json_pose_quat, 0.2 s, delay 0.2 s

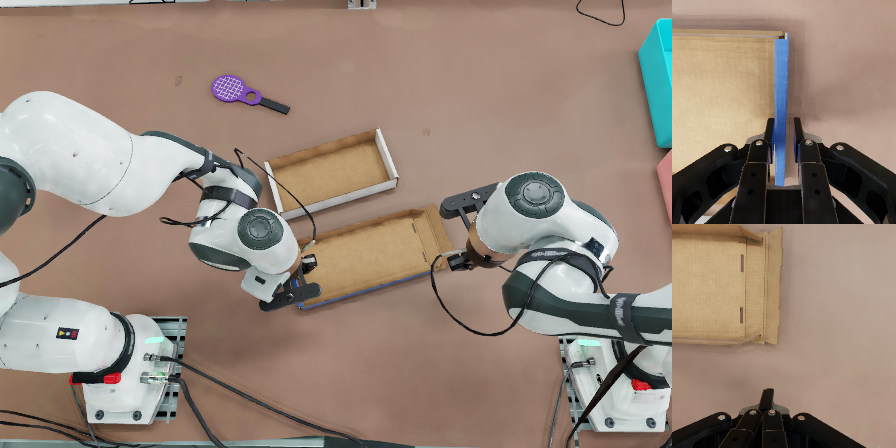R 156 -211 139, 0 0 -100, 30 -95 0, 0. L 158 170 23, 0 -1 -100, -30 95 -1, 20. Camera -65 22 1036, 33 4 -94, 1 -100 -4
{"right": {"position": [0.156, -0.211, 0.139], "rotation": [0.000, -0.988, -0.152, 0.000], "gripper": 0.000}, "left": {"position": [0.158, 0.170, 0.023], "rotation": [0.001, 0.151, -0.989, 0.004], "gripper": 0.020}}

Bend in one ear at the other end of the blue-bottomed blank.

{"left": {"position": [0.160, 0.167, 0.023], "rotation": [-0.001, 0.151, -0.989, 0.003]}}
